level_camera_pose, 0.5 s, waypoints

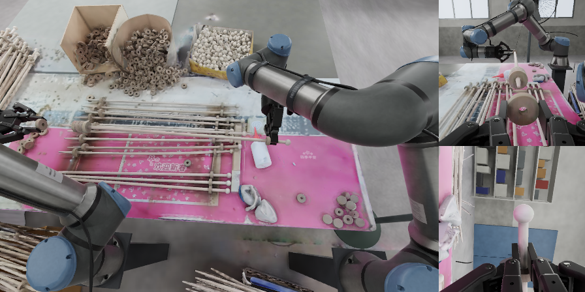R 152 579 295, -7 0 -100, 12 -99 -1, 10. L -575 512 329, 99 10 -5, -5 -1 -100, 34. Camera 748, -3 90 43, 100 4 0
R538645324493500400512401499010 L356628332599510495495499400034

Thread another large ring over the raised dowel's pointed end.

R538645324493500400512401499000 L369629332599510495495499400000
